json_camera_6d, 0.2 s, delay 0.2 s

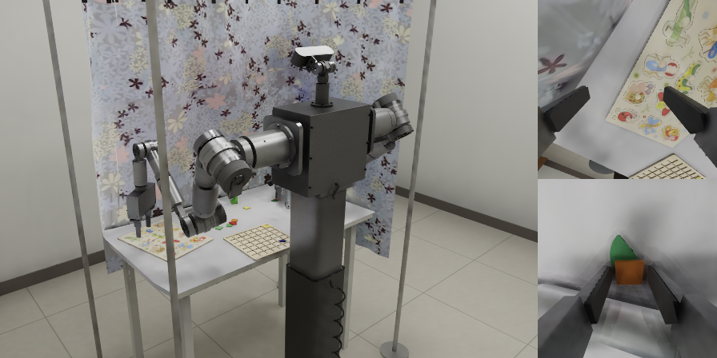R 44 85 2249, -2 97 24, -17 -24 95, 34. L -460 183 1738, -3 94 35, 16 -34 93, 80. Camera 868, 0 -94 -34
{"right": {"position": [0.044, 0.085, 2.249], "rotation": [-0.985, 0.024, -0.171, -0.172, -0.244, 0.954], "gripper": 0.034}, "left": {"position": [-0.460, 0.183, 1.738], "rotation": [-0.986, -0.089, 0.141, 0.163, -0.339, 0.927], "gripper": 0.080}}

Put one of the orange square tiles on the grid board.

{"right": {"position": [0.044, 0.085, 2.249], "rotation": [-0.985, 0.026, -0.171, -0.172, -0.243, 0.955], "gripper": 0.014}, "left": {"position": [-0.460, 0.183, 1.738], "rotation": [-0.986, -0.088, 0.140, 0.162, -0.338, 0.927], "gripper": 0.080}}
